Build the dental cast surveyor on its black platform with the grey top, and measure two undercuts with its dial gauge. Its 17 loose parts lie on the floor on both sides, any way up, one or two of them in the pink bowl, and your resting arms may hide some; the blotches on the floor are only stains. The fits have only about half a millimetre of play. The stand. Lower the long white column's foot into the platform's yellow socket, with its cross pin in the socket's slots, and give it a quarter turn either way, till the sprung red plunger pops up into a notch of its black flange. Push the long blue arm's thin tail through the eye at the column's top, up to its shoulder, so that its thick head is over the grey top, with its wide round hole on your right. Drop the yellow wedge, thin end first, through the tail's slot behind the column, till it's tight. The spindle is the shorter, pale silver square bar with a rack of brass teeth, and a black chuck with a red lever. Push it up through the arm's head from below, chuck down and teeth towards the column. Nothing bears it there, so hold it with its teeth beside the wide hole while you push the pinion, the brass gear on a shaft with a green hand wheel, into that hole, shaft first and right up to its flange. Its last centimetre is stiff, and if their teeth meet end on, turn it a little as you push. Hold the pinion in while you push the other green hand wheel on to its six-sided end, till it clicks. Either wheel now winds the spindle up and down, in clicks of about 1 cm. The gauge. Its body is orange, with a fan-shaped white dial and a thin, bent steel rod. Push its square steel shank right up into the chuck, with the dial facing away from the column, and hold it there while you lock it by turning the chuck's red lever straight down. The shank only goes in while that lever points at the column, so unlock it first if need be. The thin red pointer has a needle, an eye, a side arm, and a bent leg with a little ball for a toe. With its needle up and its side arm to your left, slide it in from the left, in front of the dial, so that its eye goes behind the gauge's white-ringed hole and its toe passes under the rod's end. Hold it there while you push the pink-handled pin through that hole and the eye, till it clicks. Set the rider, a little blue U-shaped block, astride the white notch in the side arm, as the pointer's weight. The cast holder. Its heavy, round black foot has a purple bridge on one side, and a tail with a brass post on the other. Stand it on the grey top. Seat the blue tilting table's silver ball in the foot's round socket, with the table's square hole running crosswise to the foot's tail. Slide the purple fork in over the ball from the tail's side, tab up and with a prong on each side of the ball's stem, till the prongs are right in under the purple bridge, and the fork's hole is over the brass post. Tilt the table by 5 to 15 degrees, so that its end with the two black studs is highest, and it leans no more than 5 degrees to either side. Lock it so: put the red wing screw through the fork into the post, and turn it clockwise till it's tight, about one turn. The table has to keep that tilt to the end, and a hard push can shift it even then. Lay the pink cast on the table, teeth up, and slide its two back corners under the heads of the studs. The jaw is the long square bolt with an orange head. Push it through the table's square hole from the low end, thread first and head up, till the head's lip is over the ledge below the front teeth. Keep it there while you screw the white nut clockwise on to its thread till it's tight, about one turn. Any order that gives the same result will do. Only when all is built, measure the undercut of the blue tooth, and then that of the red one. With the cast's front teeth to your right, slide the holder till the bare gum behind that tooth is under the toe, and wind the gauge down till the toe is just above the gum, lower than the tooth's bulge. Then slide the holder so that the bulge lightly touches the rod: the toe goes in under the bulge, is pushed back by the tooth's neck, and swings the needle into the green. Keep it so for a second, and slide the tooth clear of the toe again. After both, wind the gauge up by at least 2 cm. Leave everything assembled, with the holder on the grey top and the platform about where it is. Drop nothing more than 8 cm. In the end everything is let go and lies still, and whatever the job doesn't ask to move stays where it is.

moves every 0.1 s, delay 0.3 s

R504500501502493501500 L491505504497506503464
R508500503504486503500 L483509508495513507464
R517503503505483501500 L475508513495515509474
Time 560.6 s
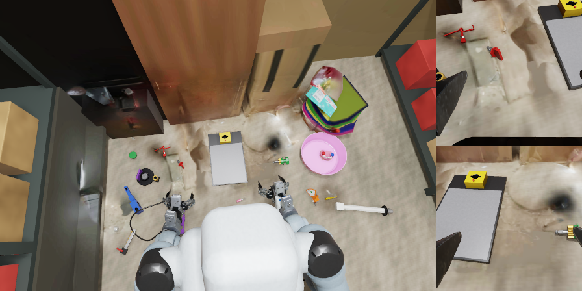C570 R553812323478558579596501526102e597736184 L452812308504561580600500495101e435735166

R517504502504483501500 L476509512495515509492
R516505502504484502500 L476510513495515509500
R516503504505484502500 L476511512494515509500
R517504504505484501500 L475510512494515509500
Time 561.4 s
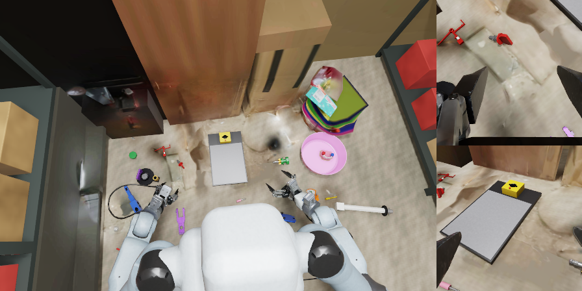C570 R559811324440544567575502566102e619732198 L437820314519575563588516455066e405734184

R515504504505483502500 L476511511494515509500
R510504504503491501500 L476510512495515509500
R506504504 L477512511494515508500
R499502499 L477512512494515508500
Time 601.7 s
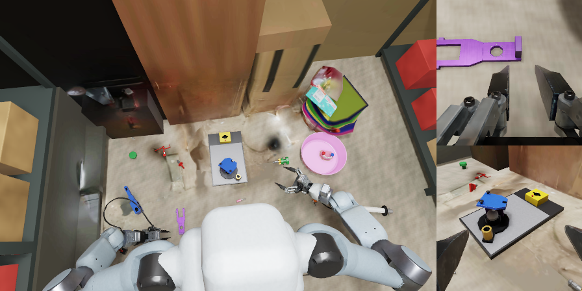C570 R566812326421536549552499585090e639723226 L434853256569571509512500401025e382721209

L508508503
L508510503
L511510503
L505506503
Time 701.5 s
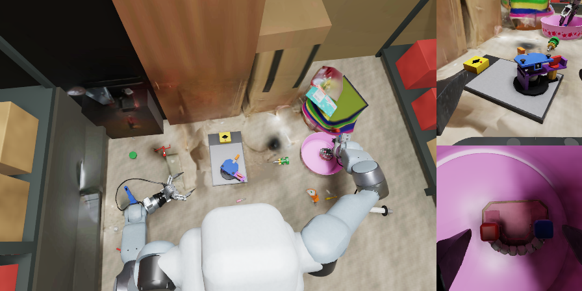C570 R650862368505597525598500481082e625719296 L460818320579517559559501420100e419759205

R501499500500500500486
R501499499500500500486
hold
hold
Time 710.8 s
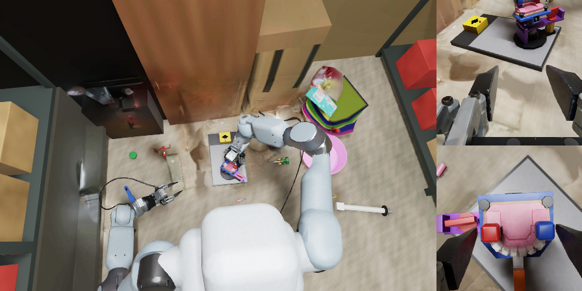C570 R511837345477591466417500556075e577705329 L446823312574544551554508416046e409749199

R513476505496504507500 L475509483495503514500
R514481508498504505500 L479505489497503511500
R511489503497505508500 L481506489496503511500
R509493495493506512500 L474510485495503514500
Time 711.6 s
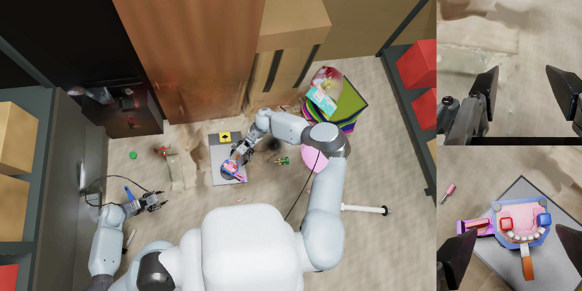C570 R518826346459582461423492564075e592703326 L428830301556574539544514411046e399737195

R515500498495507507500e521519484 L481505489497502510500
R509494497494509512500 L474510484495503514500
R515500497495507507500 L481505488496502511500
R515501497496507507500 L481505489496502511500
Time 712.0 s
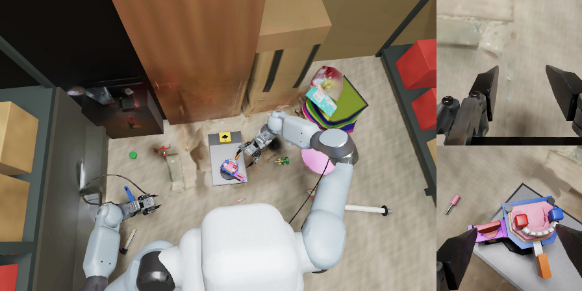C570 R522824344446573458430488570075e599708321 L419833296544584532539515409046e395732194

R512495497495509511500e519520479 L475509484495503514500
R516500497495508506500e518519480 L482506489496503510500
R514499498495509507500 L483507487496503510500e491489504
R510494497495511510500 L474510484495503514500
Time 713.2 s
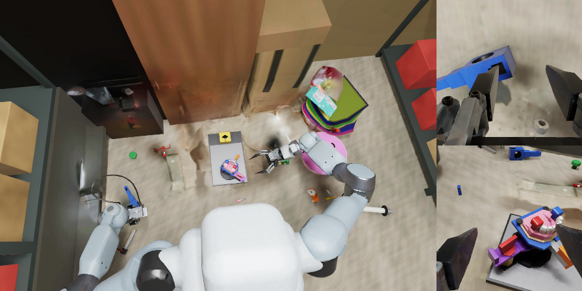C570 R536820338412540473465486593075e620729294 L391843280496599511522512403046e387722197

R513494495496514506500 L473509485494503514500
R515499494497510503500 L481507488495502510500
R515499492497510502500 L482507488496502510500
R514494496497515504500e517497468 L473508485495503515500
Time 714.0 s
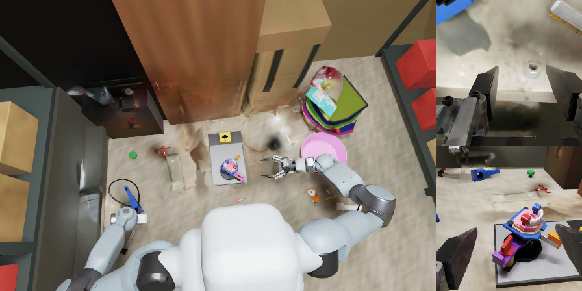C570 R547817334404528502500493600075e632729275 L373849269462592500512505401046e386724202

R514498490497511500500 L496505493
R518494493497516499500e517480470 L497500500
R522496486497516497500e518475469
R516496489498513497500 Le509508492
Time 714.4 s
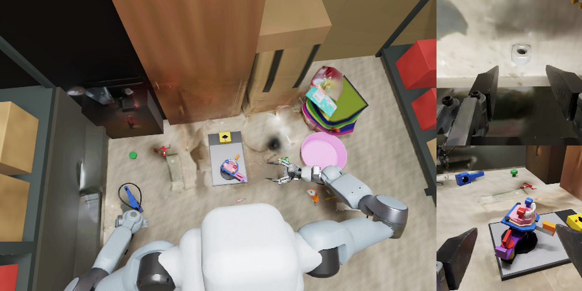C570 R553816332405527517517497598075e638724266 L366853264449586497508501400046e389729202

R512496490498510498500 Le512510490
R507498494498505499500 L500500498
R505499494499504499500
R507499497499506498500e504491490
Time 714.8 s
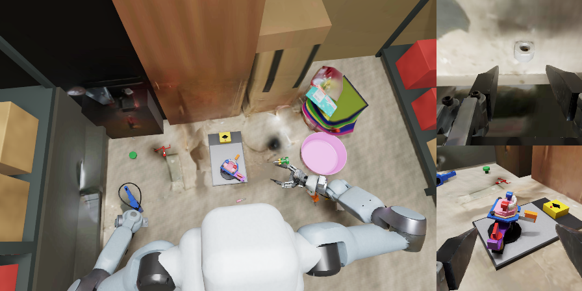C570 R561814329412531537538498593075e643715257 L365852265448586497508501400046e390731201

R508499494499505498500e504490489 Le508507494
R507498496499505498500 Le510508492
R508499497499505498500 L501501498
R507499496499505499500
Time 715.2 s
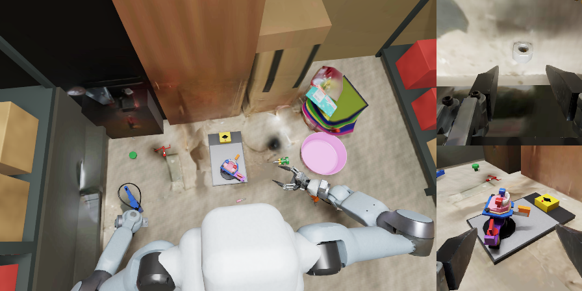C570 R563813327416533543545499589075e645711254 L365852265448586497508501400046e392732199

R505499496499504499500
R503500497 Le505504497
R501501498 Le505505497
R501502499
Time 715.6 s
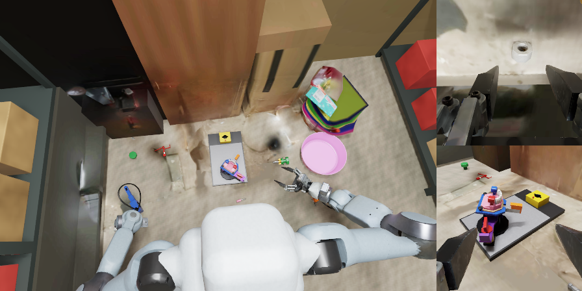C570 R566812327420535549551499586075e647707252 L365852264448586496508501400046e394734197

R501502499
R502502499
R501502499
R501502499
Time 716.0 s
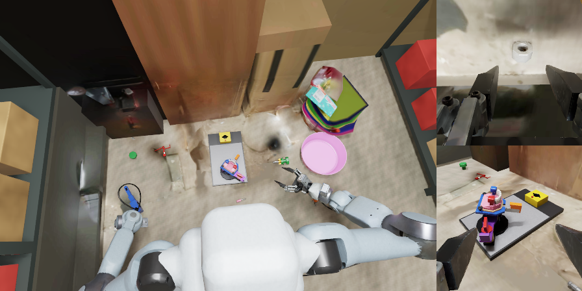C570 R566812326420536549552499585075e647706252 L365852265448586497508501400046e396735197

R501502499
R501501499
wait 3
L494510498500505499500
L490518496500510499500
L490515491499507500500
L492513494499503500500
L491512499
L492512500500502500500
L495507501
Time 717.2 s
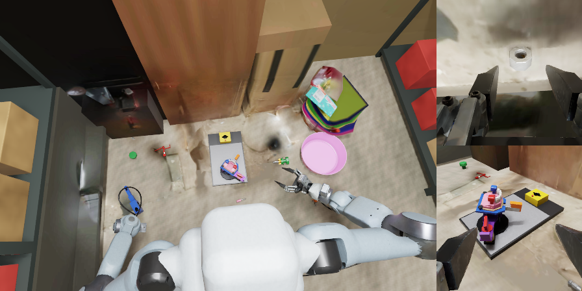C570 R566812326421536549552499585075e647706252 L362858263449586501499501400046e396734196

L496506501
L496506503
L496507502
L496507502
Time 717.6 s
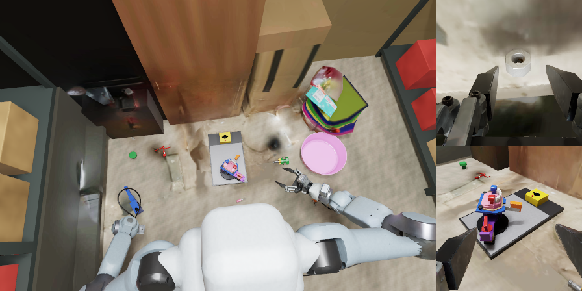C570 R566812326421536549552499585075e647706252 L360862262450586502497500400046e396736197

L496507502
L497506502
L498503502
L499501502
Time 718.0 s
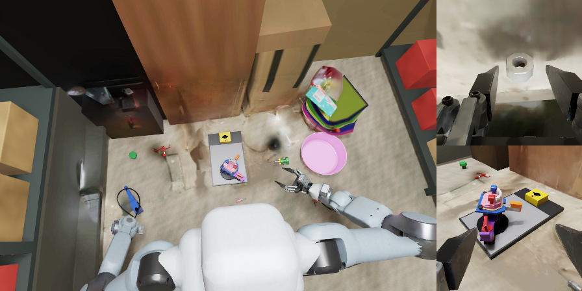C570 R566812326421536549552499585075e647706252 L358864262450586502497500400046e397737198

L500500503
L500500503
L500500502
hold
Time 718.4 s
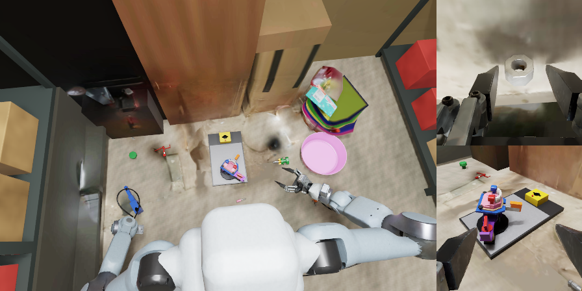C570 R566812326421536549552499585075e647706252 L357865262450586502497500400046e397738199

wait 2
L500500501500500500466
L500500500500500500466
L500500500500500500476
L500500500500500500486
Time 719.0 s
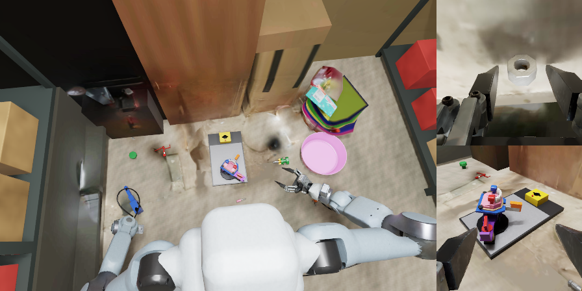C570 R566812326421536549552499585075e647706252 L357865263450586502496500400041e397738199

L500500500500500500486
L500500500500500500486
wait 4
L500485500
L500470500
L507459505502498498490
L518457509503497494490
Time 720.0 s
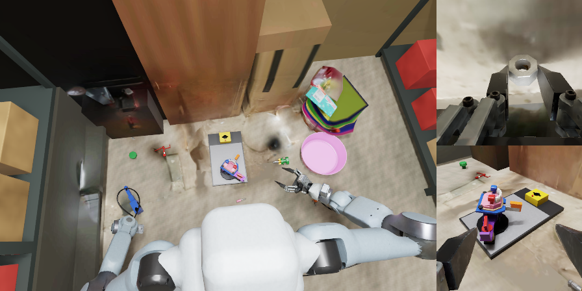C570 R566812326421536549552499585075e647706252 L358865263450586502496500400026e396737198

L527470515504497491490
L530482518505496490490
L530490515505495490490
L530491515505495490490
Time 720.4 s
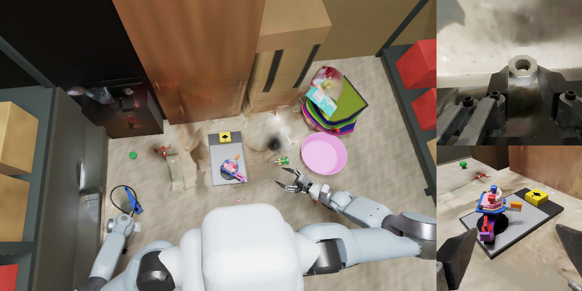C570 R566812326421536549552499585075e647706252 L362850265455589503500503400026e392729195

L531491516505495489490
L529491515505495489490
L528491515505495490490
L531492515504495489490e503503498
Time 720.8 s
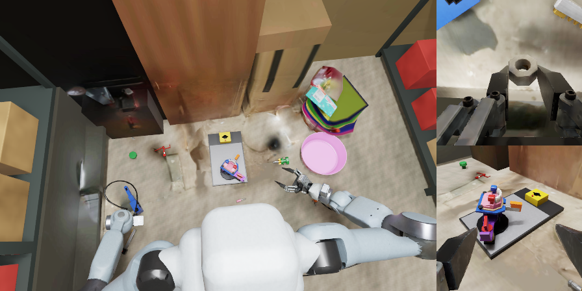C570 R566812326421536549552499585075e647706252 L374846272468595506508510401026e393728192

L530493515504496490490e503503499
L527493518505496490490
L531495518505495489490
L527495517505495490490
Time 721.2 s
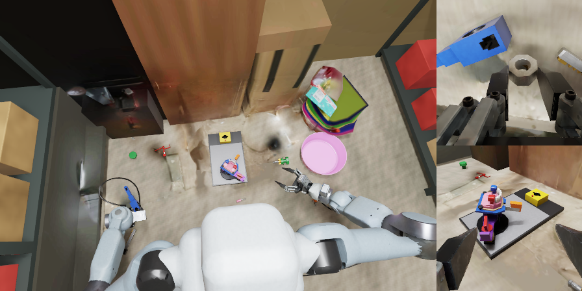C570 R566812326421536549552499585075e647706252 L387843278483598511517514402026e395730191

L529495517505495490490
L530496518505494489490
L529497517505495490490
L528498517505495490490
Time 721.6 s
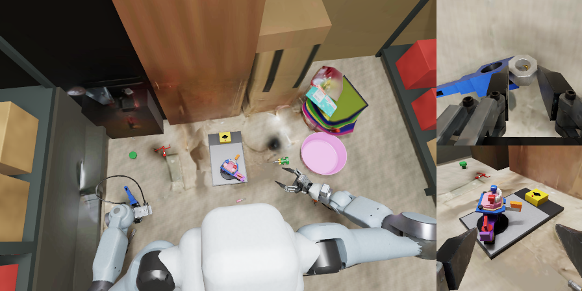C570 R566812326421536549552499585075e647706252 L399842284497599517526517405026e399733190

L531498518505495489490
L527499516505495490490
L527500516505495490490
L529502516505495489490e511511501
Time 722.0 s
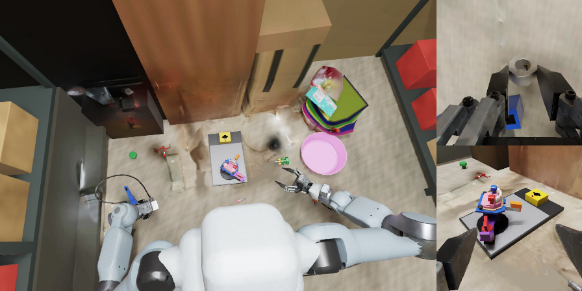C570 R566812326421536549552499585075e647706252 L411841291511597524536518409026e404739190

L527501516505495490490e510510502
L528503514504495490490
L531504516505495489490
L529504516504495490490
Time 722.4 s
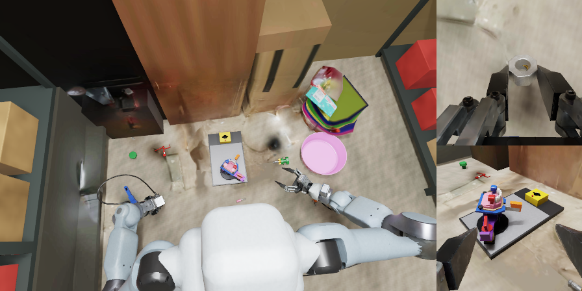C570 R566812326421536549552499585075e647706252 L423841297523592532545519413026e409744190

L528506515504495490490
L530506517505495489490
L528507514504495489490
L528507515504495489490
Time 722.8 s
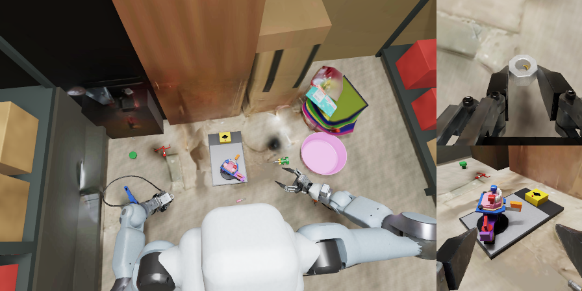C570 R566812326421536549552499585075e647706252 L435842304534585540554517418026e416749191

L529508516504494489490
L529509514504495490490
L529510514504495490490
L529511515504495489490
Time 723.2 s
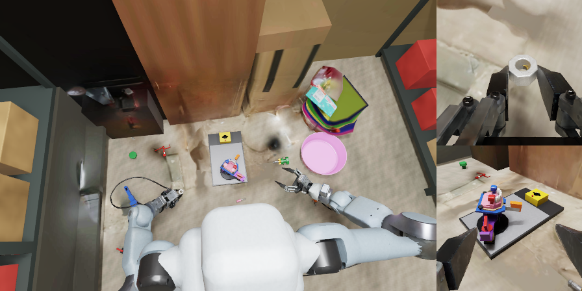C570 R566812326421536549552499585075e647706252 L447845310544576549562514423026e424755193

L529511515504495489490e513510511
L527511514504495490490e510509512
L526511512504496491490
L524510510503496491490
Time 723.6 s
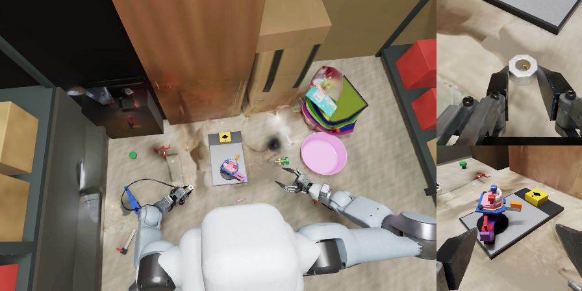C570 R566812326421536549552499585075e647706252 L459848317551565557569508428026e432760197

L518508509502497493490
L509505505501498497490e495501506
L504508503e490500506
L503511500500500499490
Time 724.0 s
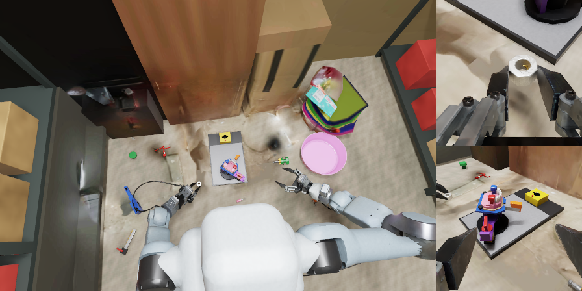C570 R566812326421536549552499585075e647706252 L469852322555555563574503433026e437764201

L504511501
L502510501
L502508501500500499490e493501507
L503507501e492500507
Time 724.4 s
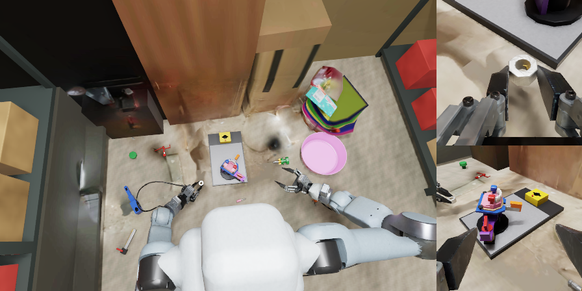C570 R566812326421536549552499585075e647706252 L471855323555552565575502434026e436764204

L502508500500500499490
L503507501
L501505500
hold
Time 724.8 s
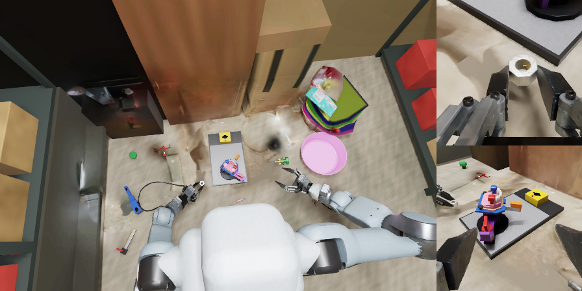C570 R566812326421536549552499585075e647706252 L472858324556552565575501434026e435765206

Le494499501
Le494499501
hold
hold
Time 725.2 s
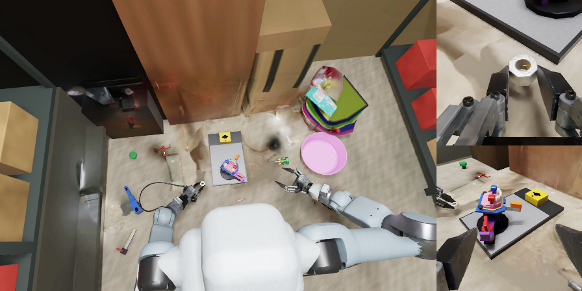C570 R566812326421536549552499585075e647706252 L473859324556551565576501435026e435765207

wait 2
L499505500
L499508500
L499509499
L500508498
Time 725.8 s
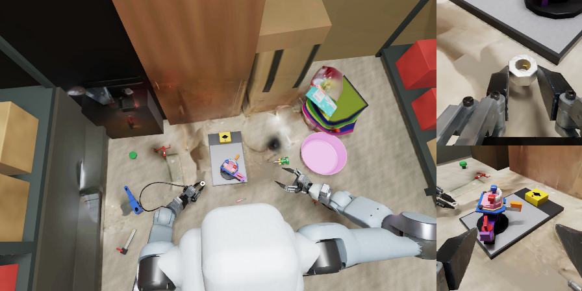C570 R566812326421536549552499585075e647706252 L472860324556551565576501435026e434765208

L499508498
L500506499e494499505
L501505500e493499505
L501506499
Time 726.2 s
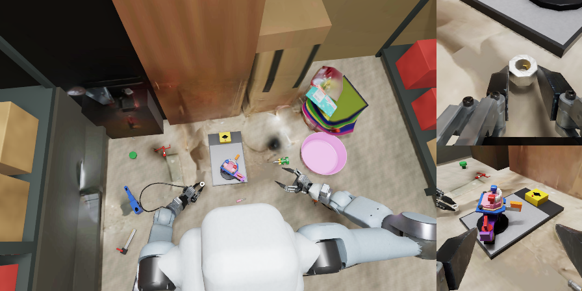C570 R566812326421536549552499585075e647706252 L472863323556551565576501435026e434766209

L501504499
L500502499
hold
hold
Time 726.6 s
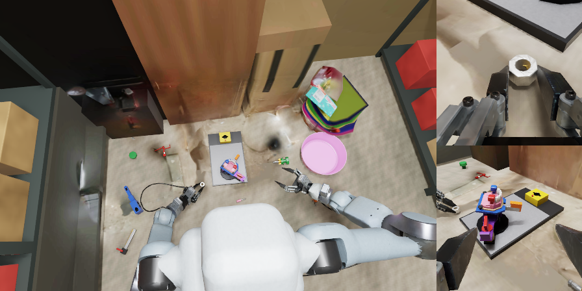C570 R566812326421536549552499585075e647706252 L472865323556551565576501435026e432766211

L501500500500500500514
L501500500500500500514
L501500500500500500512
hold
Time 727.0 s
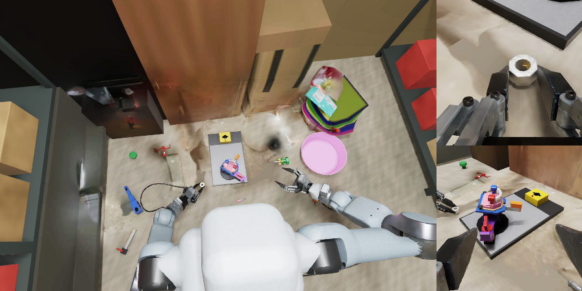C570 R566812326421536549552499585075e647706252 L472865323556551565576501435026e432766211

hold
hold
hold
hold
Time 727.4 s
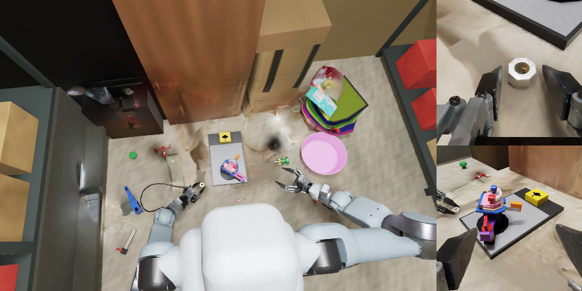C570 R566812326421536549552499585075e647706252 L472865323556551565576501435039e432766211

hold
L494495493
L488489486
L483486481500504503500
L484485481500509507500
L492488491500513510500
L500492499499515512500
L506493504499515512500
